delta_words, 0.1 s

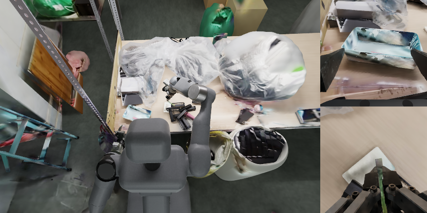R 43 1257 803, -17 98 12, 64 2 77, 8. L -270 1204 538, 16 27 95, 99 -1 -16, 88. Camera 1339, -2 86 51, 100 2 0

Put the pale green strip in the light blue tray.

R left 34 up 3 near 17 ccw 1 tipleft 1 close 8 L right 0
